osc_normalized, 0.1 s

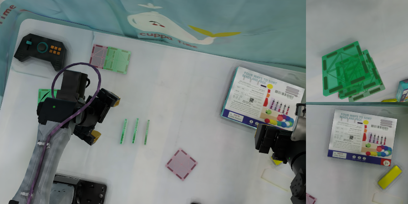R 279 -271 303, 47 0 -89, 3 -100 2, 93. L 233 165 107, 5 -41 -91, 92 -33 20, 92. Camera 220 32 1087, 9 1 -100, 20 -98 1

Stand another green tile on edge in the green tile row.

[0.000, 0.000, 0.000, 0.000, 0.000, 0.000, -1.00, 0.037, 0.004, 0.009, 0.067, -0.052, -0.074, -1.00]
